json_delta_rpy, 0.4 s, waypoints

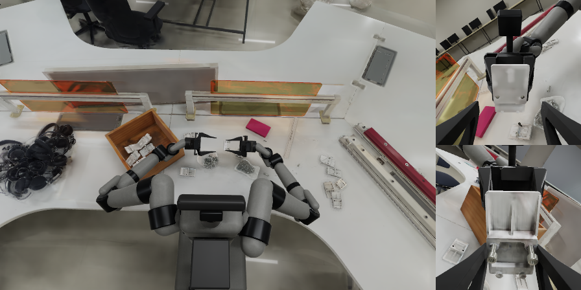R 379 -65 238, 0 100 5, 87 -2 50, 44. L 366 0 264, 2 -100 -8, -86 2 -50, 61. Camera -163 -9 1229, 48 -1 -88, 2 -100 2

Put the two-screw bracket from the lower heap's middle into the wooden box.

{"right": {"position": {"x": -0.1, "y": 0.1, "z": 0.1}, "rotation": {"roll": -0.2, "pitch": 0.0, "yaw": -0.2}, "grip": 0.00}, "left": {"position": {"x": -1.8, "y": -43.4, "z": -4.0}, "rotation": {"roll": 0.0, "pitch": 0.5, "yaw": 0.1}, "grip": 0.69}}
